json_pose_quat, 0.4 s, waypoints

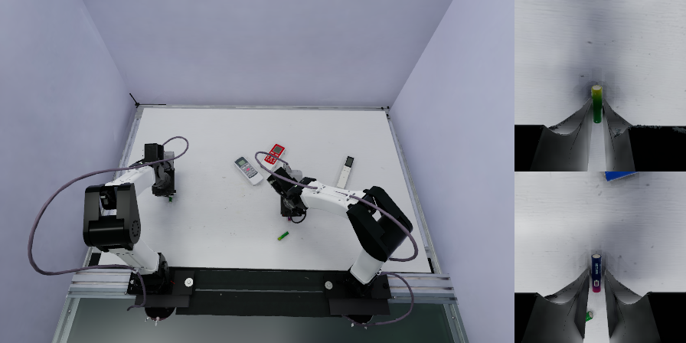R 243 -106 16, 34 0 -94, 1 -100 1, 15. L 309 332 22, 34 2 -94, 7 -100 0, 9. Camera -148 0 962, 51 1 -86, 2 -100 0
{"right": {"position": [0.243, -0.106, 0.016], "rotation": [0.003, 0.985, 0.004, 0.173], "gripper": 0.015}, "left": {"position": [0.309, 0.332, 0.022], "rotation": [0.006, -0.984, -0.033, -0.175], "gripper": 0.009}}

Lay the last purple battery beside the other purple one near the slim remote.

{"right": {"position": [0.238, -0.110, 0.024], "rotation": [0.010, 0.987, 0.005, 0.159], "gripper": 0.000}, "left": {"position": [0.308, 0.332, 0.022], "gripper": 0.025}}
